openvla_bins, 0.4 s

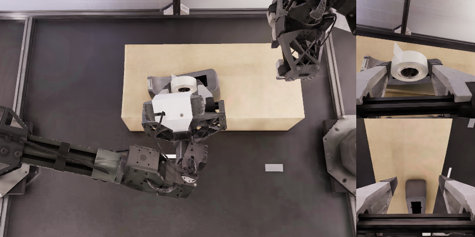R 183 -112 589, -2 28 96, 7 96 -27, 60. L 11 -63 629, 1 -77 63, 98 -10 -15, 51. Camera 815, -1 -28 -96

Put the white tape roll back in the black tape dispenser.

129 128 126 129 127 129 255 132 123 133 130 131 121 168
